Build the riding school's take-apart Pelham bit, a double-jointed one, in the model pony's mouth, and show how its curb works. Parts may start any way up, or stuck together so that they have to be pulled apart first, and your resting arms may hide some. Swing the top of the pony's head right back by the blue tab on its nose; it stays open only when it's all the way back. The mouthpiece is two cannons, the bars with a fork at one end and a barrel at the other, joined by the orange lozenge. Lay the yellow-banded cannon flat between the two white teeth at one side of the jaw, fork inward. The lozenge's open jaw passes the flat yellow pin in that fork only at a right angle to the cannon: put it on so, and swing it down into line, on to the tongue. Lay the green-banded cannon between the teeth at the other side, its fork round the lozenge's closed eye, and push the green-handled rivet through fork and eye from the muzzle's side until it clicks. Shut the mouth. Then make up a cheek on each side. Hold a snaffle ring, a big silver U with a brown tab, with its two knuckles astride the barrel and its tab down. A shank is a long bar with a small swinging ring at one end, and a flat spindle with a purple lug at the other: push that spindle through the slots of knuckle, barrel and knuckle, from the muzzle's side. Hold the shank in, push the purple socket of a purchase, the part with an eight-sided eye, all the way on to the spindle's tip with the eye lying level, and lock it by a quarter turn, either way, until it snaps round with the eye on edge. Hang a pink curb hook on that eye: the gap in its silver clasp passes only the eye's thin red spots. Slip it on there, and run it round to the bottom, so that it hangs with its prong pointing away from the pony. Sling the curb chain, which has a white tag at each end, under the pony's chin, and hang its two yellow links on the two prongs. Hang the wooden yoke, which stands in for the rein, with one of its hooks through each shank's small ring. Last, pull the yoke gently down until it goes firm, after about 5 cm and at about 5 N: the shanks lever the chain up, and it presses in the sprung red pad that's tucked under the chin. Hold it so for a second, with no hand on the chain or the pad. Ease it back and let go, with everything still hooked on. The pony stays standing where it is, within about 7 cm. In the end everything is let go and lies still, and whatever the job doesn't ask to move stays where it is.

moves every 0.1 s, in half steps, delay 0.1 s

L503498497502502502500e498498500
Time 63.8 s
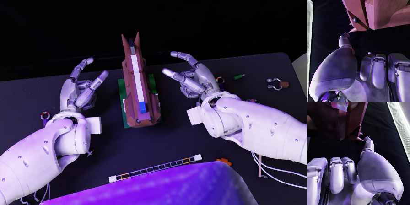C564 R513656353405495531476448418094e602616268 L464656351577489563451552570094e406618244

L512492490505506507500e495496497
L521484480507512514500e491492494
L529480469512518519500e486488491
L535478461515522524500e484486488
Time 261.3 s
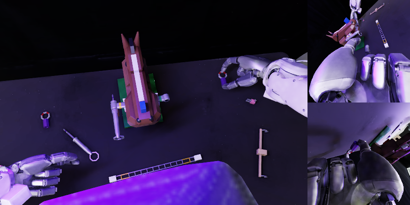C564 R565688362450586500486492401055e602602274 L452660287597509523494599487024e384594203

L493494492487498495500
L493492496488498497500
L495492497490498498500
L494490499490500498500
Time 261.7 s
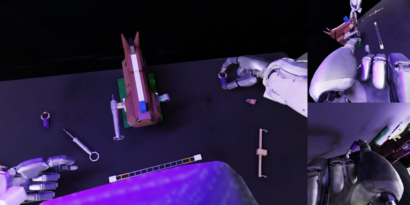C564 R565688362450586500486492401055e602602274 L451661285597508524498597478024e384589204

L496490499490500498500e502464521
L494492501494498499500e501472515
L496494501496498499500
L497498495492498498500
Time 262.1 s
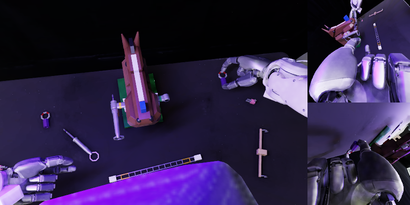C564 R565688362450586500486492401055e602602274 L451659284597508525499596472024e384583208

L497496495492498498500
L497496495494500499500
L497498495495500497500
L499498496493498496500
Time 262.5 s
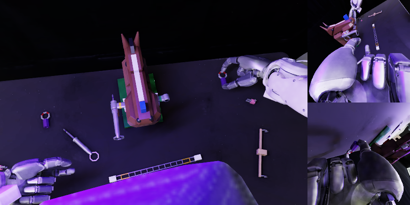C564 R565688362450586500486492401055e602602274 L450659283597508525501594467024e384579210

L499498494492498498500
L497498495494498499500
L497498495494498499500e506472520
L499498496494500499500e509470524
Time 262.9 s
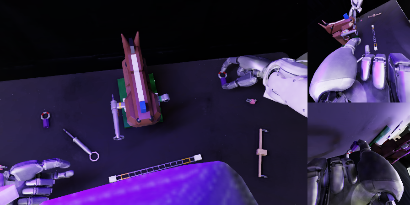C564 R565688362450586500486492401055e602602274 L450659281596507526503592462024e385576212

hold
hold
hold
hold
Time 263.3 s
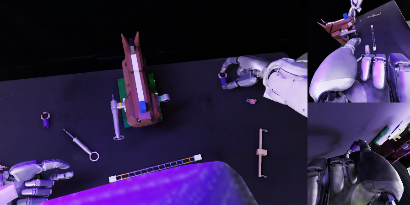C564 R565688362450586500486492401055e602602274 L450659281596508525503592460024e386573214

R480484506502500502490e497492503
R428442521504502511490e491470512
R370390531506502518490e481442522
R336356522504502521490e474420525
R331344498498502520490e471406520
